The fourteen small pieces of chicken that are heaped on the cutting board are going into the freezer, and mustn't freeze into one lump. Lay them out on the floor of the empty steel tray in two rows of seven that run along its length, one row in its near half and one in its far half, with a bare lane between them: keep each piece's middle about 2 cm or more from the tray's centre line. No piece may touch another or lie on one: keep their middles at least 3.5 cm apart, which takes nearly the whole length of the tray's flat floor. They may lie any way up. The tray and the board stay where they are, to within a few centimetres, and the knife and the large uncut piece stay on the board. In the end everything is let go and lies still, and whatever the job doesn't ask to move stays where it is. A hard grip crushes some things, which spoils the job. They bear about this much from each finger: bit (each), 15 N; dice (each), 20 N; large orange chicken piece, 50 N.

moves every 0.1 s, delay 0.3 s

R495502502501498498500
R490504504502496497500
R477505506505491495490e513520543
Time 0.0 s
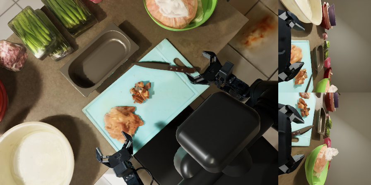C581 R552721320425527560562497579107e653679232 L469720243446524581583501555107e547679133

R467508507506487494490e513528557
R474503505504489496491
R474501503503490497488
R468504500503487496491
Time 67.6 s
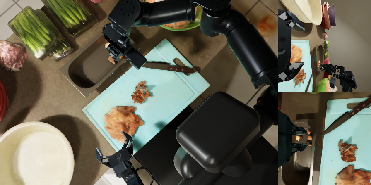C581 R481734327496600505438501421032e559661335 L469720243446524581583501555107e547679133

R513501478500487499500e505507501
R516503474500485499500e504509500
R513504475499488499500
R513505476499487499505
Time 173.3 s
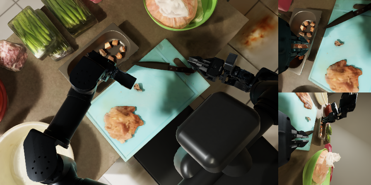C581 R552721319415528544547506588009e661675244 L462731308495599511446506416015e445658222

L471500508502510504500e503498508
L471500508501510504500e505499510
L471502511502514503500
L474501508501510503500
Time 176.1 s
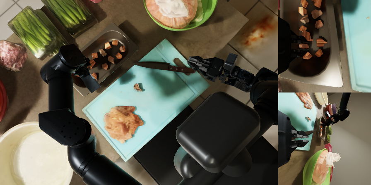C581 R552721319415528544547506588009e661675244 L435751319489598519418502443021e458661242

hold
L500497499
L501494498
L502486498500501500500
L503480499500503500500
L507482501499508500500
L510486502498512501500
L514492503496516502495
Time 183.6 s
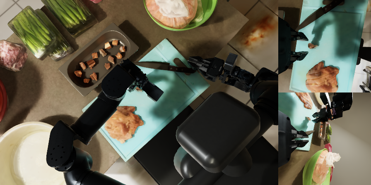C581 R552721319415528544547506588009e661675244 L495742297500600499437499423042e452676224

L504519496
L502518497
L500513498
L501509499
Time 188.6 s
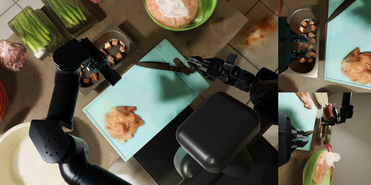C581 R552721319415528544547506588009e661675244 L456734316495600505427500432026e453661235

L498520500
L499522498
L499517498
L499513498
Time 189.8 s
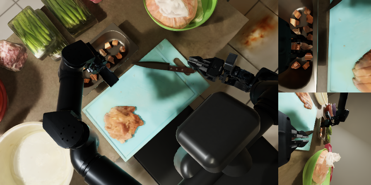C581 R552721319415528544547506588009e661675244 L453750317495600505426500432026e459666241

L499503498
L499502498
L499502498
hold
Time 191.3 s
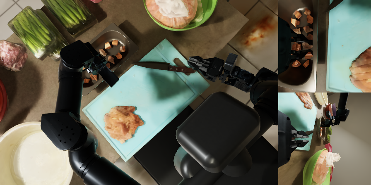C581 R552721319415528544547506588009e661675244 L453746316495600504430499429031e458666240

L506500506500482498492
L507499507500481498492
L506499506500481498489
L506500506500482498493
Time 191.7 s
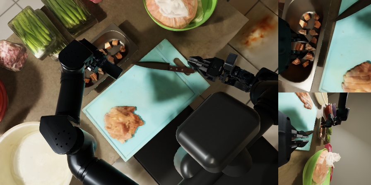C581 R552721319415528544547506588009e661675244 L454744319496600503449500414029e457667238

L506500507500482498491
L507499507500481498494
L508499507500481498492
L508499507500482498495
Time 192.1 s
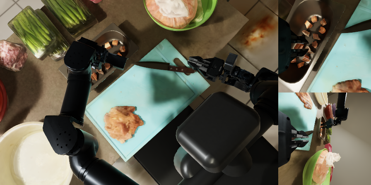C581 R552721319415528544547506588009e661675244 L455745321497600502474501403018e458670238

L508499507499482498495
L508499507499482498500
L506504507500485498500
L504508505500488498500
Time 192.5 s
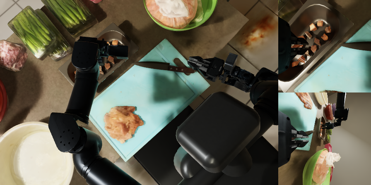C581 R552721319415528544547506588009e661675244 L457744324498600500502501400009e460672239

L503514502500493499500
L503517501500497499500
L502516497
L501512494
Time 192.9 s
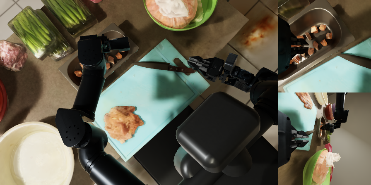C581 R552721319415528544547506588009e661675244 L459747326500600500518500402006e463674242

L501506493
L501502492
L502500494
L501500495
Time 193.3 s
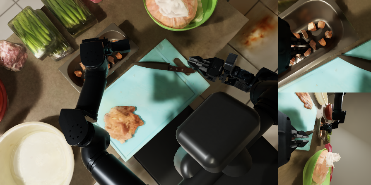C581 R552721319415528544547506588009e661675244 L459752325500600500519500402006e464677241

L500499498
L499498500
L499493503
L499488506
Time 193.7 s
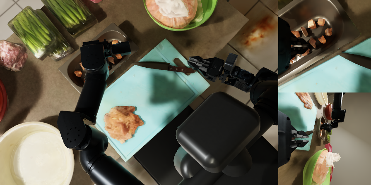C581 R552721319415528544547506588009e661675244 L460752323500600500519500402005e463677240

L499484508
L499482508
L499485506
L500488505
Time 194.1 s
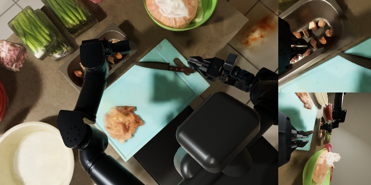C581 R552721319415528544547506588009e661675244 L459749324500600500519500402005e463676241

L500494503
L500496502
L500498501
L500498501
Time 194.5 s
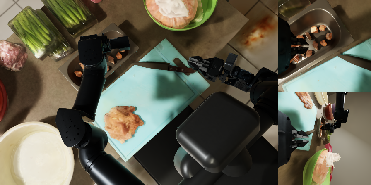C581 R552721319415528544547506588009e661675244 L459745326500600500519500402005e463674242

L500498500
L501498501
hold
hold
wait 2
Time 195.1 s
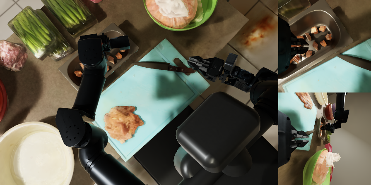C581 R552721319415528544547506588009e661675244 L459745326500600500519500402005e463674242

L500500499500502500500
L500500499500504500500
L500500497500510500500
L501501496500515501500
L500501495500517501507
L501501495500519501507
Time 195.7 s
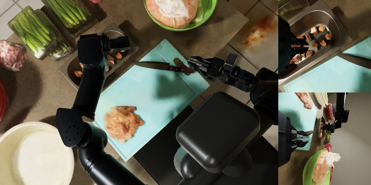C581 R552721319415528544547506588009e661675244 L460745326501600500512500401005e462673241

L499501494500520500510
L498501494500519500506
L498501494500519501509
L500501495500519501506
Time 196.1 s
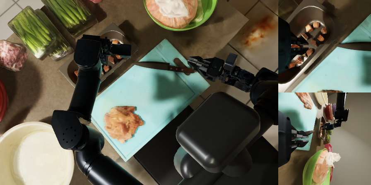C581 R552721319415528544547506588009e661675244 L461745324501600500485500401013e461672240

L499501495500519501509
L500501495500520501506
L501501495500520500509
L501501495499519500506
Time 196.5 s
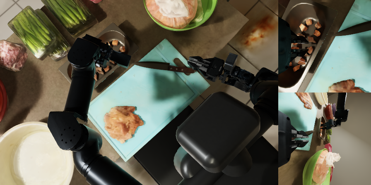C581 R552721319415528544547506588009e661675244 L461745322500600500459500409022e460669241

L499501495499517501508
L500501496500517501505
L500501497500512501500
L500500498500507500500
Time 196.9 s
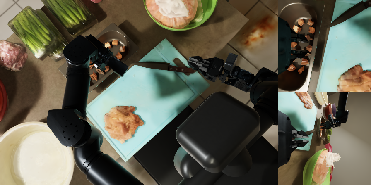C581 R552721319415528544547506588009e661675244 L462745320500600500433500426033e462667244

L500500499500504500500
hold
hold
hold
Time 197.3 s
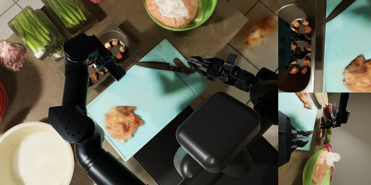C581 R552721319415528544547506588009e661675244 L462745319500600500427500432034e463666245

hold
L496501499500499500500
L492501499500498501500
L484502498501496501500
L478502497502494502500
L483501497501495501500
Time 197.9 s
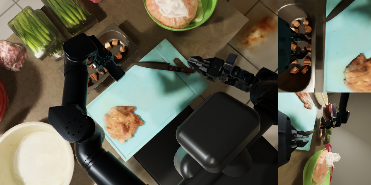C581 R552721319415528544547506588009e661675244 L460745319500600500427500431034e462665245

L490505498501497500500
L491508500
L492508498500498501500
L497508498
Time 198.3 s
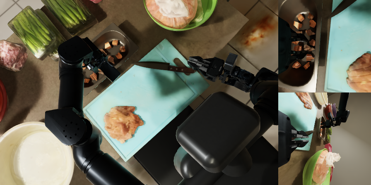C581 R552721319415528544547506588009e661675244 L454746319498600502431500427034e462666244

L500510499
L500511499
L500508499
L500506499
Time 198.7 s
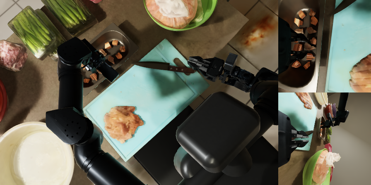C581 R552721319415528544547506588009e661675244 L452749319497600502433500426034e462666245

L501506499
L501505499500500500495
L501503499500500500495
L501501499500500499491
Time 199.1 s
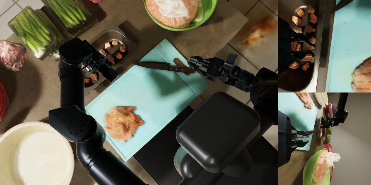C581 R552721319415528544547506588009e661675244 L452751319497600502433500426034e464667246

L500501499500500499491
L500501499500500500491
L501501500500500500491
L501501499500500500495
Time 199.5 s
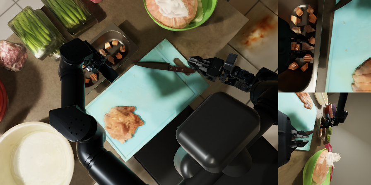C581 R552721319415528544547506588009e661675244 L452752318498600502433500426027e464667246

L500501499500500500495
L500501500500500500495
L501500500500500500506
L501499501
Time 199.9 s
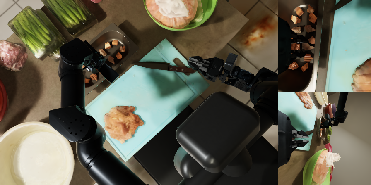C581 R552721319415528544547506588009e661675244 L452752319497600503433500426026e464668245

L501498502e505500505
L501498503e506500506
L501498503
L500498502
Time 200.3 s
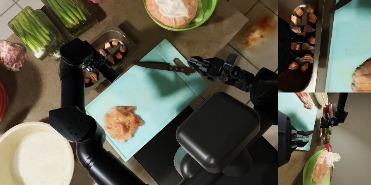C581 R552721319415528544547506588009e661675244 L452752319497600502433500426026e464668246

L499498501
L499498501
L499498501
L499498501
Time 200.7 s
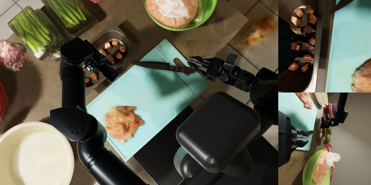C581 R552721319415528544547506588009e661675244 L453752319497600502433500426026e465668246

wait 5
L501500501
hold
L502500502
L503500503
L505500504
L505501504
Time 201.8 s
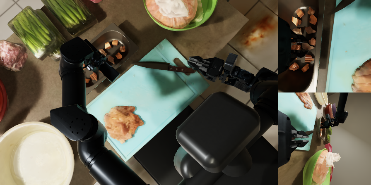C581 R552721319415528544547506588009e661675244 L453751320497600503433500426026e465667247

L503501503e508500506
L503501502
hold
hold
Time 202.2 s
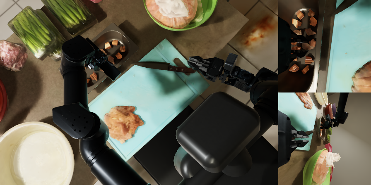C581 R552721319415528544547506588009e661675244 L454751321497600503433500426026e467667248

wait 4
L501501501
L502501502e506500505
L502500501
L501500500
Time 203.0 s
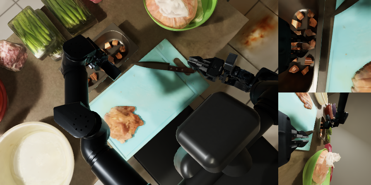C581 R552721319415528544547506588009e661675244 L455751322497600503433500426026e467668249

Le504500504
Le504500504
Le504500504
Le504499504
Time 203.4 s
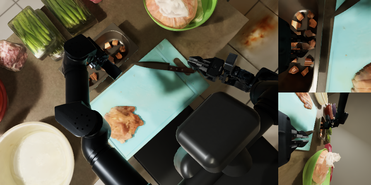C581 R552721319415528544547506588009e661675244 L455751322497600503433500426026e468668249

L499500499e504500503
L498500499500501500500e503499503
L497500496500502499500e501498501
L494499494499503500500
L494499496
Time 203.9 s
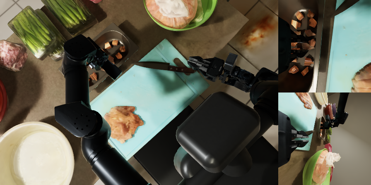C581 R552721319415528544547506588009e661675244 L455752321498600503432500427026e468667249

L495499498500502501500
L496499497
L495499495500503500500
L495501495
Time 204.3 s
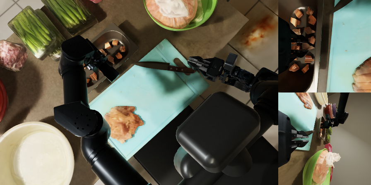C581 R552721319415528544547506588009e661675244 L453752320498600502430500429026e467667249

L496501497500502501500
L497502498
L499501499
L499501499
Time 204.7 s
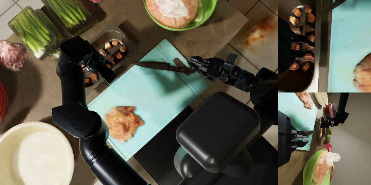C581 R552721319415528544547506588009e661675244 L452752318498600502428500431026e467667248

L499501499
L499501499
L499501499
L499501499
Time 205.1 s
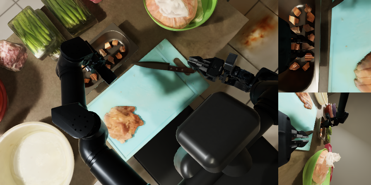C581 R552721319415528544547506588009e661675244 L452752318497600502427500431026e466667248

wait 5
L499501499
L498501499
L499501499500500500514
L499501499500500500505
hold
L503498502
L502498502
L501498502
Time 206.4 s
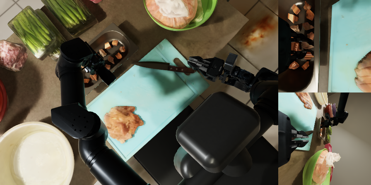C581 R552721319415528544547506588009e661675244 L451753317497600502427499431032e466667248

L500499501
L501499501
hold
hold
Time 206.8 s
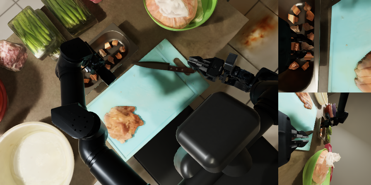C581 R552721319415528544547506588009e661675244 L451753317497600502427499431031e466667248

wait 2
L500499501
L501499501
L501496501500500500505
L501493500500501500505
L500482500500500500509
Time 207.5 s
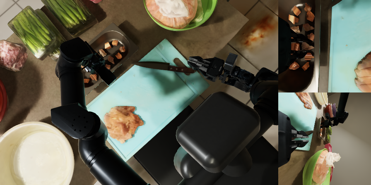C581 R552721319415528544547506588009e661675244 L451752318497600502427500431031e465666247

L501473500500500500506
L503465499501500500507
L504462496501500500505
L512467488501498500505
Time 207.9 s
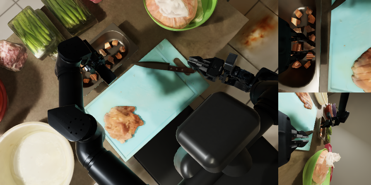C581 R552721319415528544547506588009e661675244 L452746318497600502427499431040e462664244

L519474481501497500500
L526485474500497499505
L527492472500497500500
L526497474500497500500e487512470
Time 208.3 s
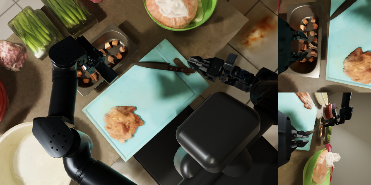C581 R552721319415528544547506588009e661675244 L457732312497600503431500428046e452662233

L526497474500497499505e490512473
L527497473501496499500
L525496474501497500500
L525496474500497500505
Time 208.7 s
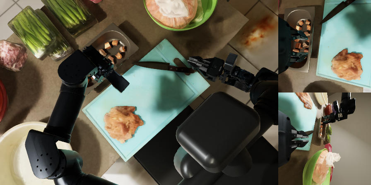C581 R552721319415528544547506588009e661675244 L465730303496600502434499424050e446664222

L526496473500496499500
L525497474500497499500
L515499484
L512499488500499500500e497493494
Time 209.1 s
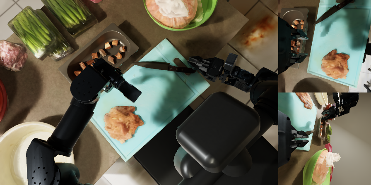C581 R552721319415528544547506588009e661675244 L475727293496600503440500420056e444666214

L511498487500498500500e496491494
L512497486500499501500
L510499489500498501500
L508500491
